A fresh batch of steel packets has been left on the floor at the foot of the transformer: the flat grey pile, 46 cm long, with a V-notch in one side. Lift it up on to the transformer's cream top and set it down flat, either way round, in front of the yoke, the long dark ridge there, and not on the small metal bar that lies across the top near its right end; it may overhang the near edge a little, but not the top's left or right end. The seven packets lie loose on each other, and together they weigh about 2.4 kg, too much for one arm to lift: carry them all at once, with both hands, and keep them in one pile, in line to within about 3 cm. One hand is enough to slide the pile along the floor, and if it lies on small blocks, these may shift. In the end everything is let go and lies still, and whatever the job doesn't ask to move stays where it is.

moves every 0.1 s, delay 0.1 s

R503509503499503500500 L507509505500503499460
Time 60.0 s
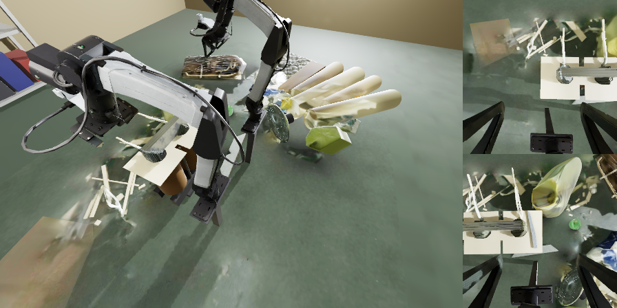C554 R483597469459589521545499589099 L418597336459589519542501591098

R507517506498506499500 L513517509499506498460
R511525508497510499500 L520526514499510498460
R513525509497513500500 L523526517500512499460
R515525509497514501500 L526528518500513499460
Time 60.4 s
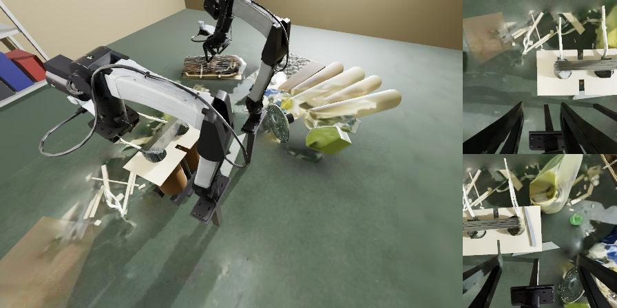C554 R484605471463591520549501587099 L422604338464591519547500588038

R511515507498511501500 L518519514500510500472
R511517507498511501500 L518520515500510499488
R511520509498512501500 L519523517501511499500
R515527509497514500500 L524529518500513498500
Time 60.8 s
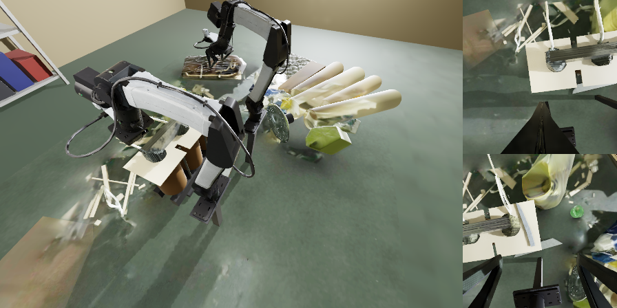C554 R488613474466592520559504581099 L429612342469592522556500583000

R511518507498511501500 L518520514501510499500
R511518507499511501500 L518521514501510499500
R511520509499512501500 L520524516501512499500
R514526509498514500500 L525530518501513498500
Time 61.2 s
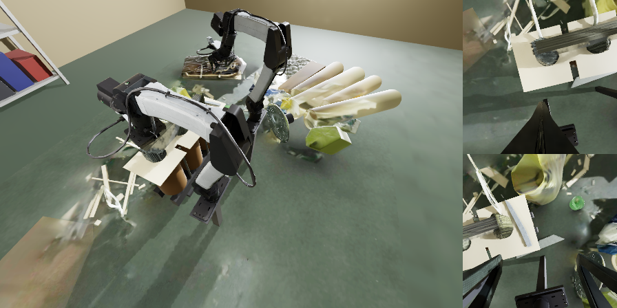C554 R491622476470593520568506573099 L436621346474594524565499576000

R511519507498511500500 L518521514501510499500
R511519507498511500500 L519521514501510498500
R511521509499512500500 L520524516502511498500
R514527509498513500500 L525531517501513497500
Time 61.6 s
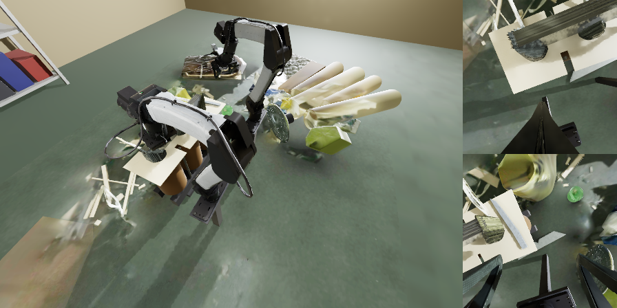C554 R495631478473594520576508565099 L442630351479595525574498567000

R511519507498511500500 L519522513501509498500
R511520507498511499500 L519522513501509497500
R510524509498512499500 L520524515502509498500
R513531509496513498500 L525531517501511496500
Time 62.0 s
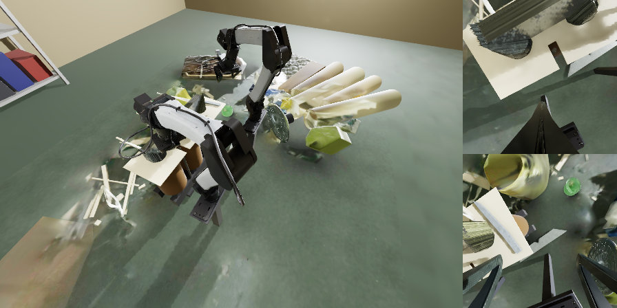C554 R498639480476595520582509556099 L449639355485595526582497558000

R511524507497511498500 L520523512502508496500
R511525506497511499500 L520523512502508496500
R511527508497512499500 L521526515501509496500
R514533507496513498500 L527532516500511495500
